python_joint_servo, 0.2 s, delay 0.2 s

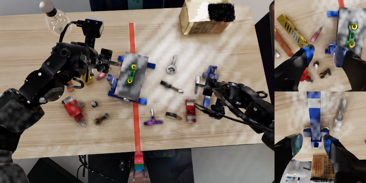R joints 44 57 -81 75 -85 28 24, 314 -296 60, 38 -10 -92, 26 96 0, 32. L joints -63 -35 66 86 -64 30 72, 385 99 207, 38 -12 -92, -27 -96 1, 34. Camera 154 1 750, 22 -2 -98, -5 -100 1
right.servo_j([0.769, 0.998, -1.419, 1.304, -1.482, 0.490, 0.415])
right.gripper.move(0.032)
left.servo_j([-1.104, -0.606, 1.156, 1.506, -1.115, 0.527, 1.254])
left.gripper.move(0.034)

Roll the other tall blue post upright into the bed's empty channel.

right.servo_j([0.749, 0.880, -1.430, 1.114, -1.488, 0.426, 0.391])
